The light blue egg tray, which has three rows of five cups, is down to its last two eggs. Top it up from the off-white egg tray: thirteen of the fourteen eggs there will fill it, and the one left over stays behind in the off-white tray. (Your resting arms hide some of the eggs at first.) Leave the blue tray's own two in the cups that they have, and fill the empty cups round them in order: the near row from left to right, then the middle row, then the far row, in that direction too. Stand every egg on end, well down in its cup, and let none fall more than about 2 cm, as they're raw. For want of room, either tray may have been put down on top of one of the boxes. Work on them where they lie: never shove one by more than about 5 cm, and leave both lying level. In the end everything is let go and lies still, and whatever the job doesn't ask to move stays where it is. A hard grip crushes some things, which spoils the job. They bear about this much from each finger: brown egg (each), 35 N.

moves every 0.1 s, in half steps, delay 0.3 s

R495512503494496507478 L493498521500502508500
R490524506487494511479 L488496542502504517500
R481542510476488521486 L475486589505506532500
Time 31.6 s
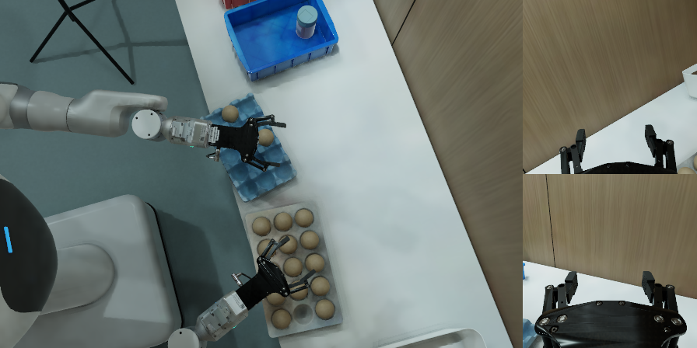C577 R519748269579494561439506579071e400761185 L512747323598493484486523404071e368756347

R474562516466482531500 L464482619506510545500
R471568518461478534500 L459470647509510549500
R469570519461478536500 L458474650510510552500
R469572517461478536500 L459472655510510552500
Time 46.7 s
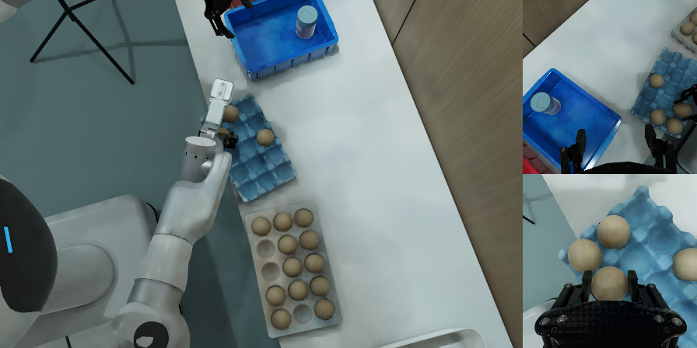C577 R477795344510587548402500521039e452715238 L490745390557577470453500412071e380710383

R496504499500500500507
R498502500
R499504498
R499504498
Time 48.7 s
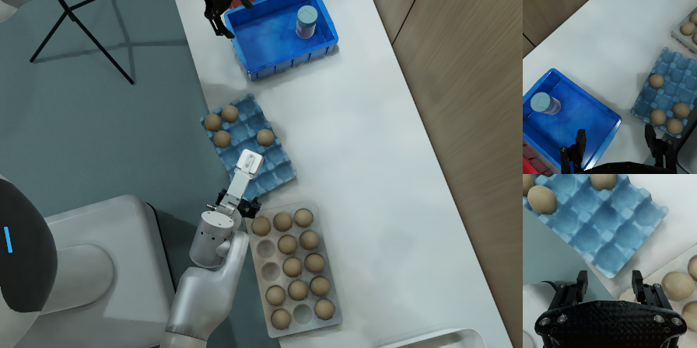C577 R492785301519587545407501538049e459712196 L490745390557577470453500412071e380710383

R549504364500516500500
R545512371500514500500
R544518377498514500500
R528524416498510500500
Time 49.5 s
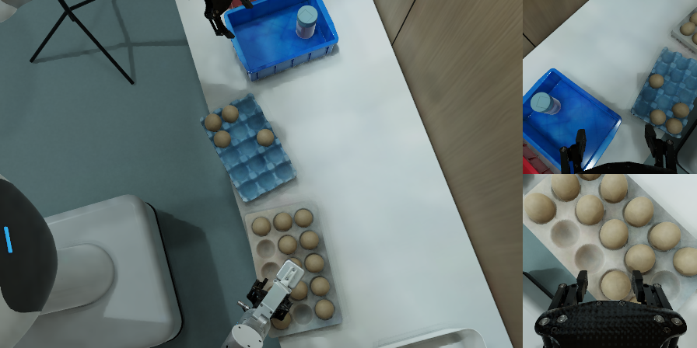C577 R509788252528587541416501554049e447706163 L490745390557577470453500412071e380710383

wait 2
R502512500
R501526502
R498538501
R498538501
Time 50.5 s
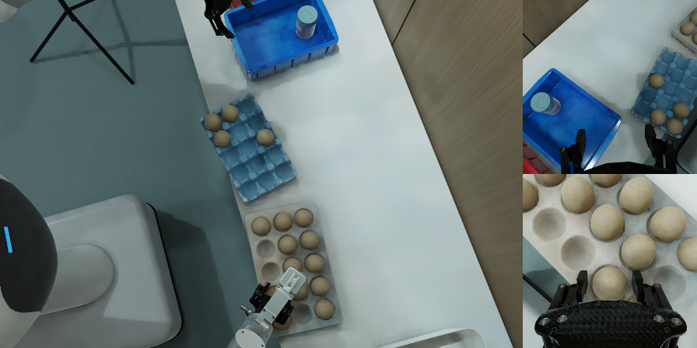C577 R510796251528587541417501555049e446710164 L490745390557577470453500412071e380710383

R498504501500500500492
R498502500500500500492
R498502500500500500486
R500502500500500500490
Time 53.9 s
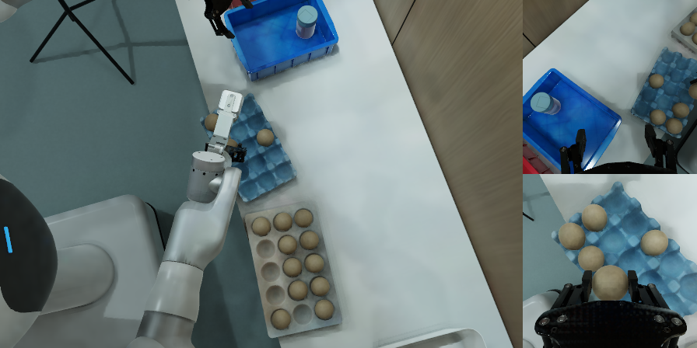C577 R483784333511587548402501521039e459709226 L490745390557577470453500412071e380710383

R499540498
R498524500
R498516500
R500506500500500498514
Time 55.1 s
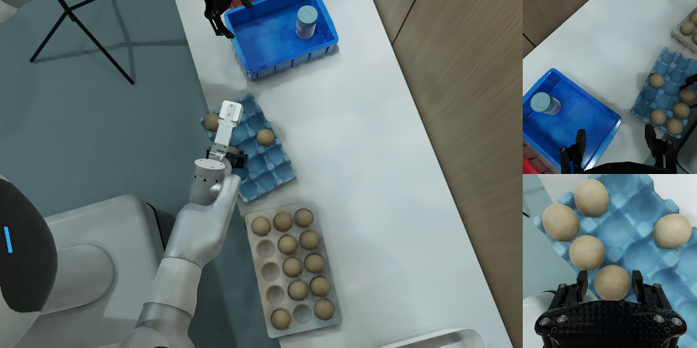C577 R482797333511587548402501521049e456715228 L490745390557577470453500412071e380710383

R502466499
R509458469502504500500
R519462439502508500500
R532472399500514500500
R537476379500518500500
R541484364500518502500
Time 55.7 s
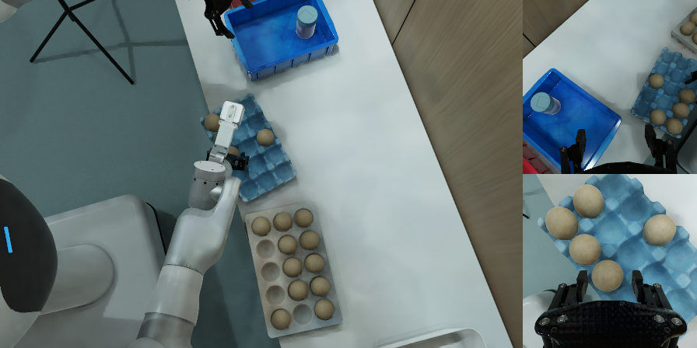C577 R484791329512587548403501523049e458713222 L490745390557577470453500412071e380710383

R539488363501518502500
R541494364502518500500e477502381
R541496364500518500500e469500388
R537500363500520502500
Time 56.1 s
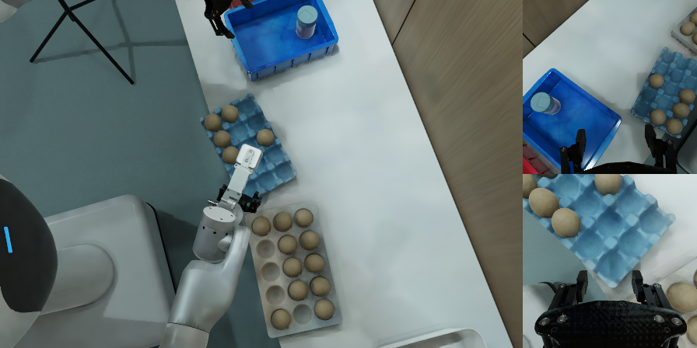C577 R492786304518587546406501535049e460711199 L490745390557577470453500412071e380710383

R539500363500520502500
R541504364500518502500
R541506364500518500500
R537510369500518500500
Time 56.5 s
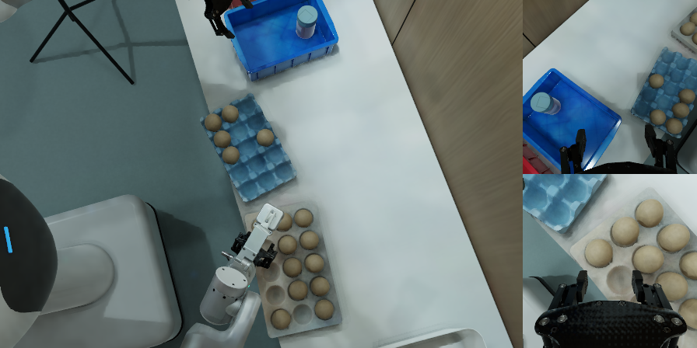C577 R501786275524587543412501547049e454709176 L490745390557577470453500412071e380710383

R534514374500518502500
R526518409500512502500e466502463
R516520440500508500500e478508478
R504512476
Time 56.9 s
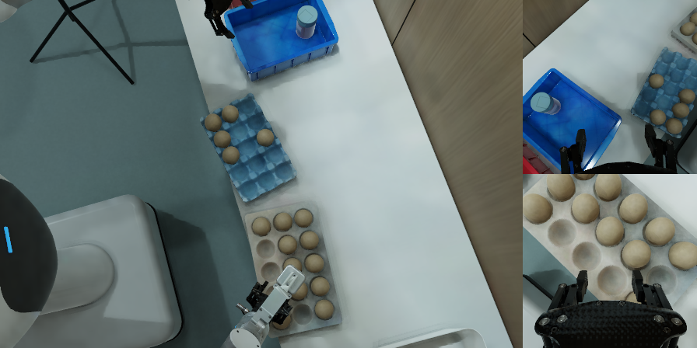C577 R509787248529587540419501558049e445706161 L490745390557577470453500412071e380710383

R500504492
hold
hold
hold
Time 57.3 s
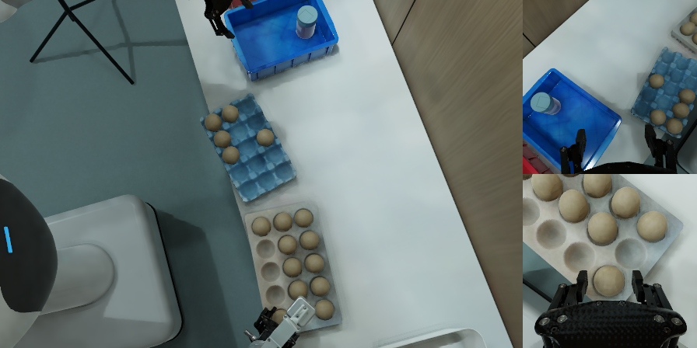C577 R513789237532587538422501562049e441706157 L490745390557577470453500412071e380710383

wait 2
R498516501
R499530504
R498538500
R498536500
R500528498
R500520498
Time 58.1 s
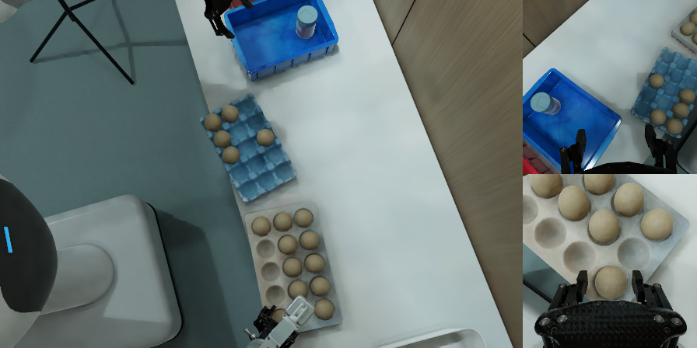C577 R512793238531587539422500562049e441707157 L490745390557577470453500412071e380710383

R500510498
R498504500
R500502500500500500492
R500502500500500500492
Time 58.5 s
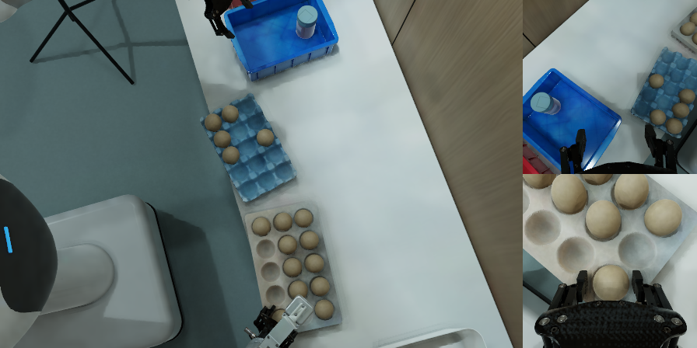C577 R512798238531587539422500562049e442709159 L490745390557577470453500412071e380710383

R500502500500500500486
R500502500500500500490
R500502498500500500494
R500502498500500500494
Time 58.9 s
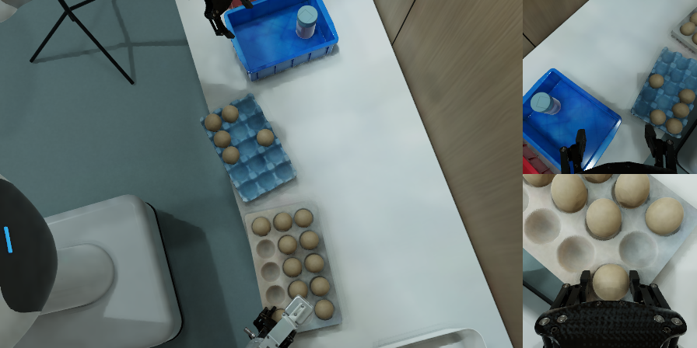C577 R512798238531587539422500562041e442709159 L490745390557577470453500412071e380710383

R500480498500500500494
R500460498500500500504
R500420518500498500500
R496392534500496498500
R488392577503488497500
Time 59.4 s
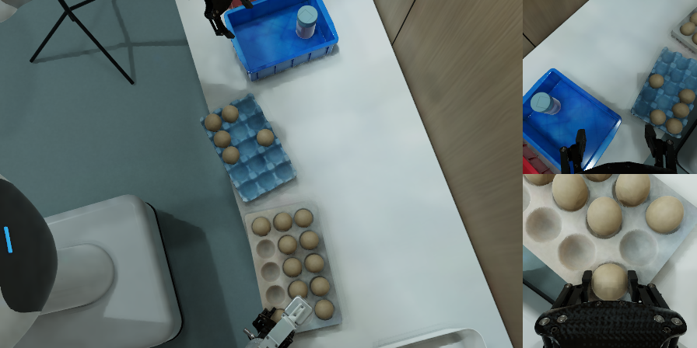C577 R512796238531587538422500562039e442708158 L490745390557577470453500412071e380710383

R477412606503484497500
R467436632502478499500
R464452635500478498500
R463468639500478498500
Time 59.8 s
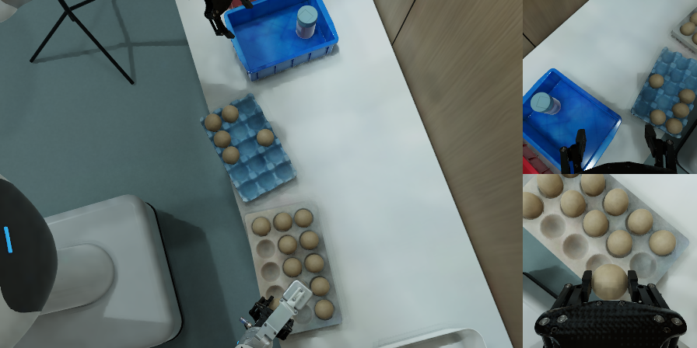C577 R509779247528587539419500559039e444704160 L490745390557577470453500412071e380710383

R462478641502478499500
R463490639502478500500
R461496639500478500500
R461508637500480498500
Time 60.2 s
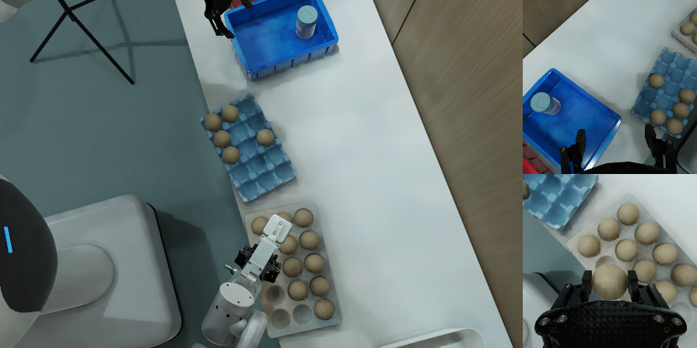C577 R501771275523587543411501545039e454706175 L490745390557577470453500412071e380710383

R461516637500480498500
R462534625500480500500e512490614
R467542613500482500500e503492608
R484544568498490500500
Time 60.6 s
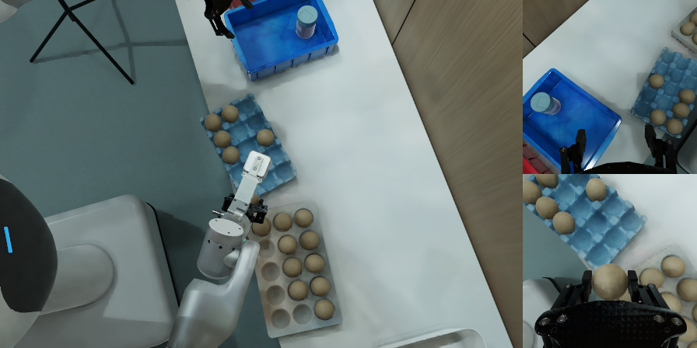C577 R494772303516587546405501532039e460707196 L490745390557577470453500412071e380710383

R489540537500496500500
R498526510
R497508503
hold
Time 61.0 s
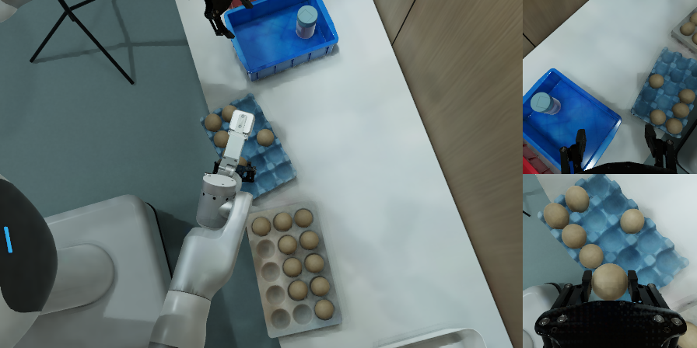C577 R488780322511587548402501522039e461708214 L490745390557577470453500412071e380710383

hold
R500496502
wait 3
R500514502
R500530502
R499550498
R499558498
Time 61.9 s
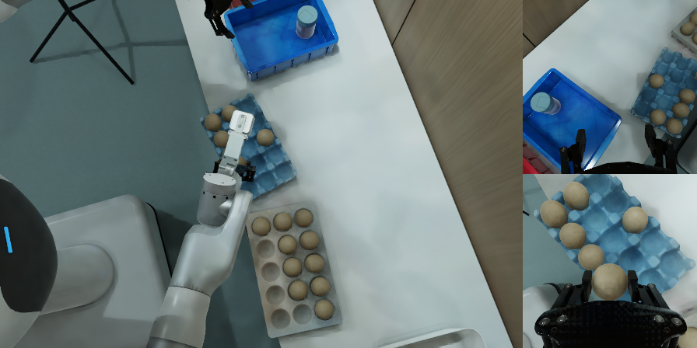C577 R488783323511587548402501522039e461709216 L490745390557577470453500412071e380710383

R499552498
R499542498
R500526498
R499518496
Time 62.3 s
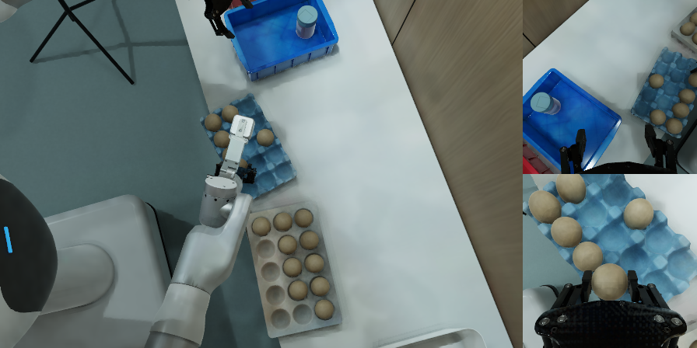C577 R488791323511587548402501521039e460712218 L490745390557577470453500412071e380710383

R499510498500500500514
R499506498500500500511
R500504498500500500507
R500504498
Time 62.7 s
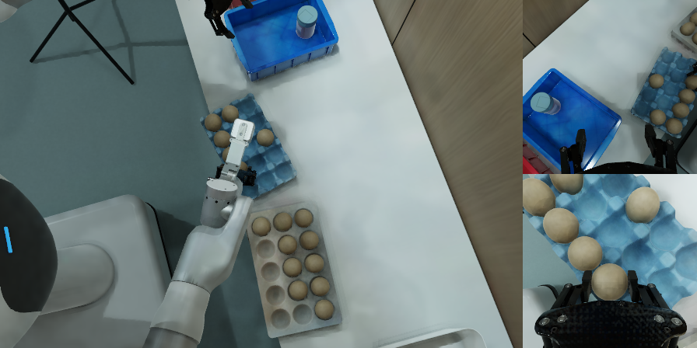C577 R488796323511587548402501521040e459714219 L490745390557577470453500412071e380710383

R501504496
R501504496
R500504498
hold
hold
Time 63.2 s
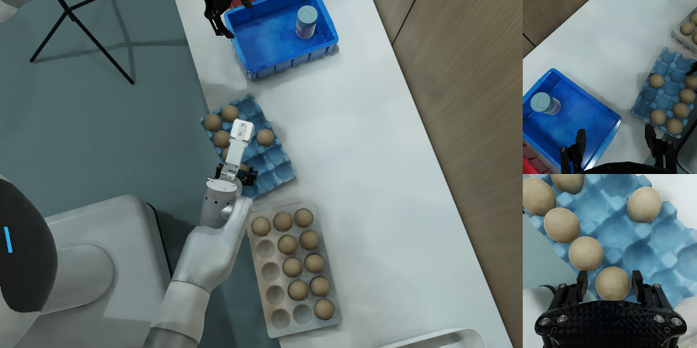C577 R488796323511587548402501521049e459714219 L490745390557577470453500412071e380710383

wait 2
R500482500
R500466500
R516452475500504500500
R531450448500510500500
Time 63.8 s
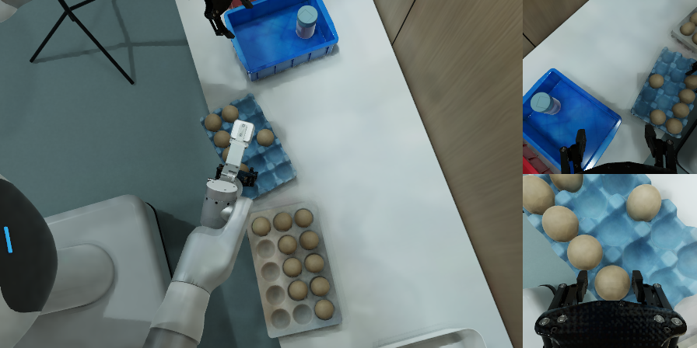C577 R488796323511587548402501521049e459714218 L490745390557577470453500412071e380710383

R553456414500516498500
R562464395502520500500
R569476383500522500500
R567482380500522500500
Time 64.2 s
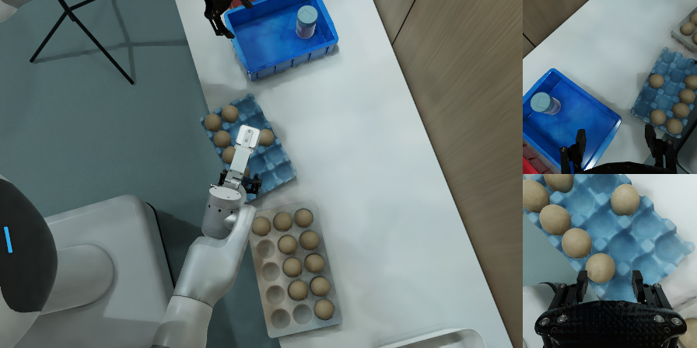C577 R492788315513587547403501526049e460711210 L490745390557577470453500412071e380710383

R565490382500522500500
R567496380500524500500
R561506391502522500500
R557516398502518500500
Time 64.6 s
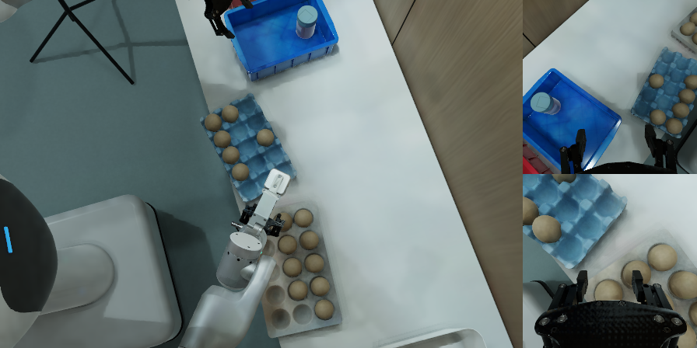C577 R505784291520587545409501541049e460708192 L490745390557577470453500412071e380710383

R537526429500512500500e485514470
R522530458498508500500e489520485
R503520488
R503506497
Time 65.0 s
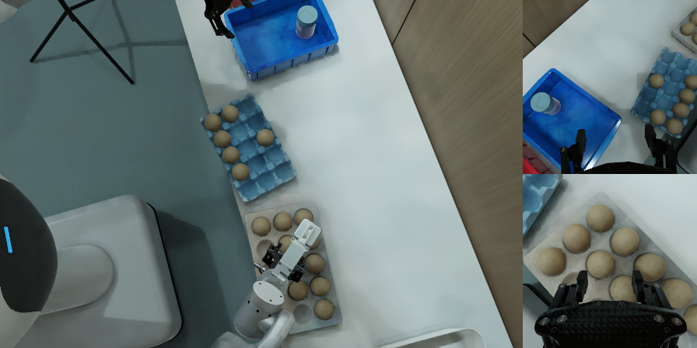C577 R518786270527587542415501553049e456707180 L490745390557577470453500412071e380710383

hold
hold
R500496502
R500496502
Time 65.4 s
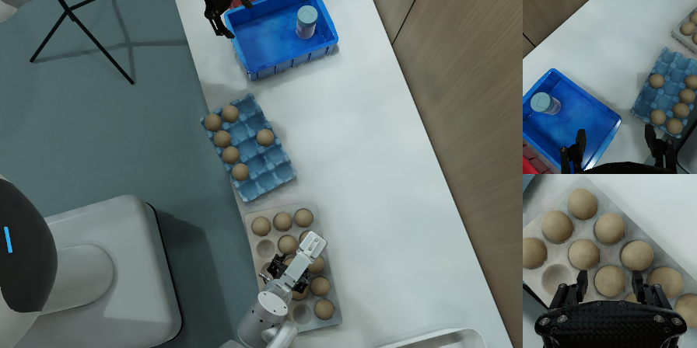C577 R519790267527587541416501555049e455710179 L490745390557577470453500412071e380710383

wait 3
R500514500
R500530500
R499540498
R497540497
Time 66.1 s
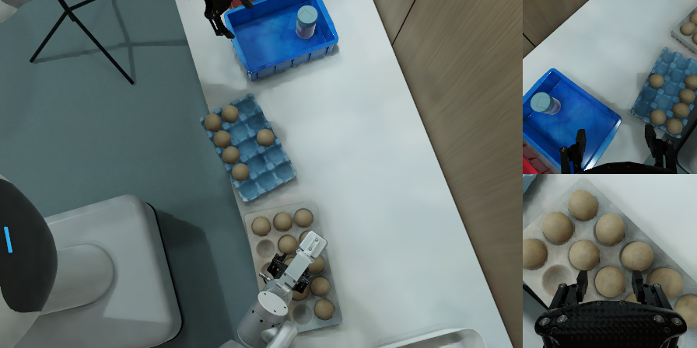C577 R519790267528587541416501555049e455710179 L490745390557577470453500412071e380710383

R498530500
R498522500
R498510500
R498506500
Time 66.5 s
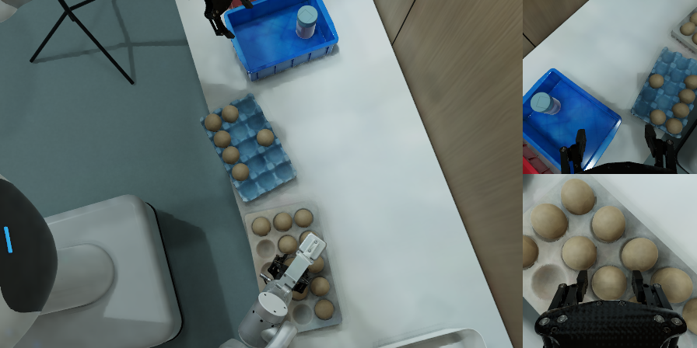C577 R519796267528587541416501555049e455712180 L490745390557577470453500412071e380710383

R498504500500500500492
R498504500500500500492
R500504500500500500487
R500502500500500500491
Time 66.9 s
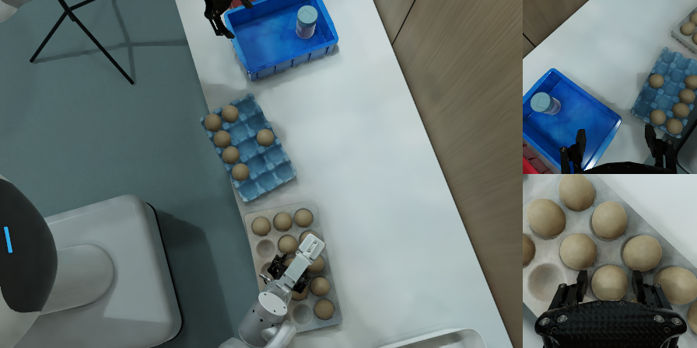C577 R519797267528587541416501555048e455713181 L490745390557577470453500412071e380710383

R500502500500500500494
R498502500500500500494
R498484500500500500495
R498464500500500500505
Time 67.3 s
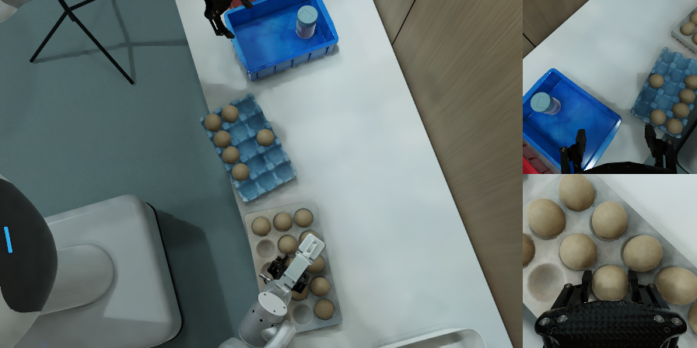C577 R519798267528587541416501555039e455713180 L490745390557577470453500412071e380710383

R501418506
R499388512500498498500
R487380544502490499500
R471390569502484499500
R451426603502478499500
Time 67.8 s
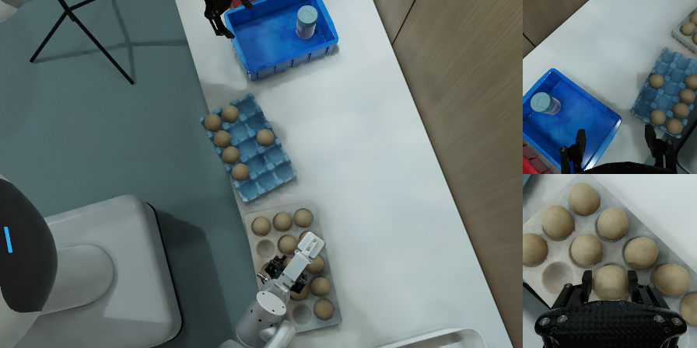C577 R518788267527588540416500555039e455709179 L490745390557577470453500412071e380710383

R441460620503474497500
R430500623500472498500
R433522618500472500500
R439540609500474502500
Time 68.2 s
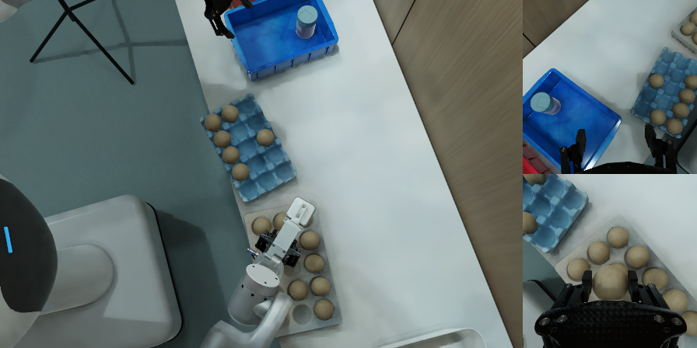C577 R511771282522587544410500544039e458704184 L490745390557577470453500412071e380710383

R446548596500478500500
R462544565500486500500
R476536540500492500500
R494518515
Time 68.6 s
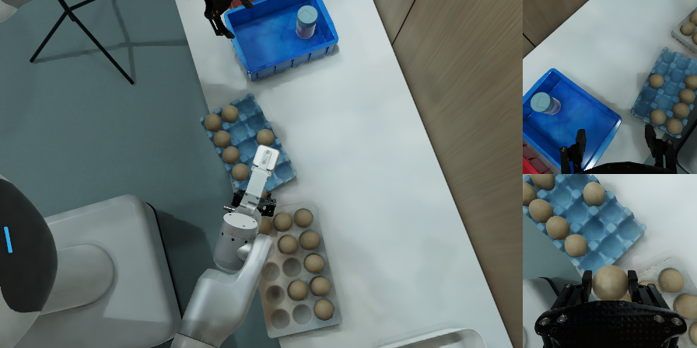C577 R498776306514587548404501526039e461706200 L490745390557577470453500412071e380710383

R497506505e503492507
Re501490502
R504496501
R501496502
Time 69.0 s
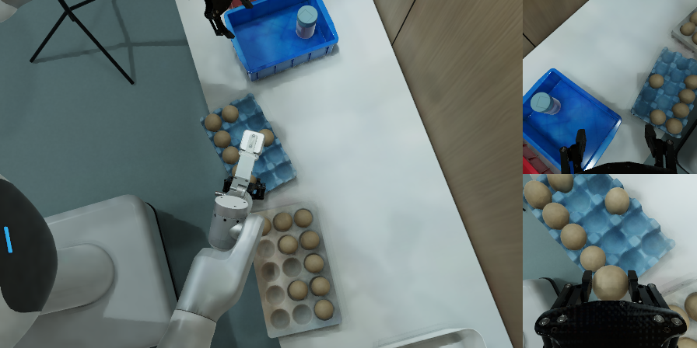C577 R493782313511587548402500521039e461708207 L490745390557577470453500412071e380710383

R501496502
hold
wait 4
R500516500
R500532500
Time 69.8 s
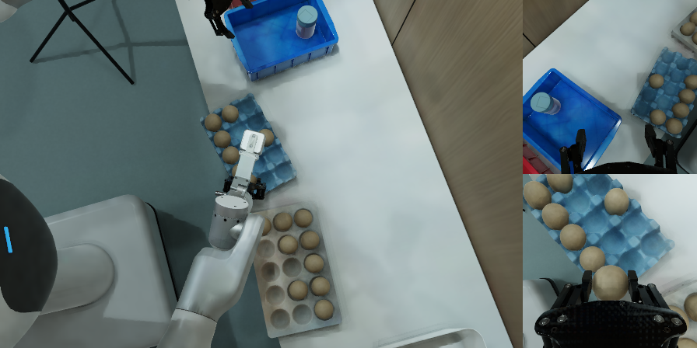C577 R493782313511587548402501521039e462707208 L490745390557577470453500412071e380710383

R499550498
R497558497
R497552497
R497544497
R498528500
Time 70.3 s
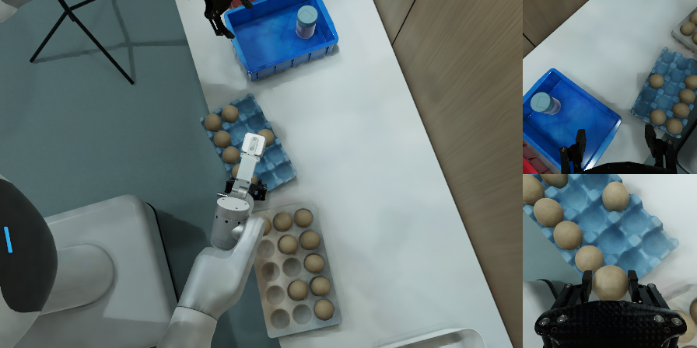C577 R494788313512587549402501521039e461710209 L490745390557577470453500412071e380710383

R497518497
R496508499500500502514
R498506500500500502511
R498506500500500500507
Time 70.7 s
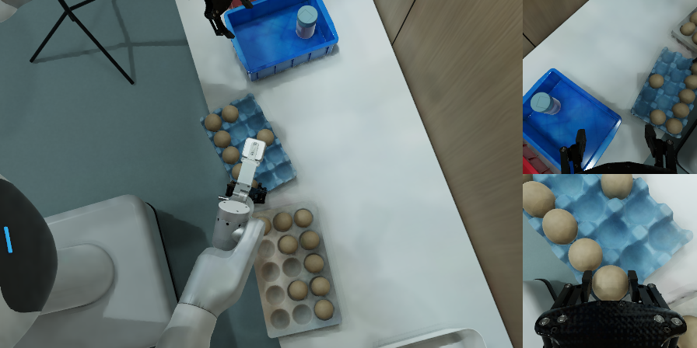C577 R494795313511587548402501521039e460713210 L490745390557577470453500412071e380710383

R499504498
R497504497
R499504498
hold
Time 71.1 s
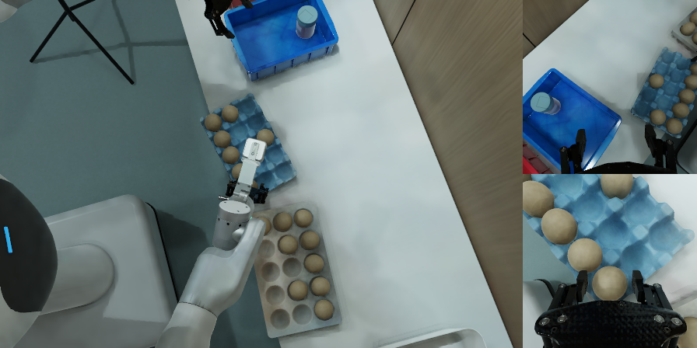C577 R494796313511587548402501522049e460713210 L490745390557577470453500412071e380710383

hold
hold
hold
R500480498
